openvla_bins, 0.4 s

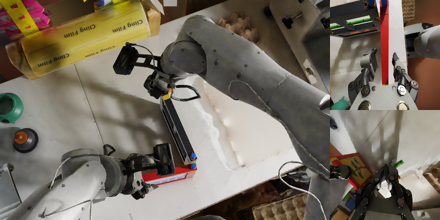R -34 -47 934, -39 35 85, 31 -82 48, 0. L -35 168 903, 51 15 85, 22 93 -29, 39. Camera 1063, 0 -30 -95

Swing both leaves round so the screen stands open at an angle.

131 143 123 138 128 113 0 128 128 128 128 128 128 85
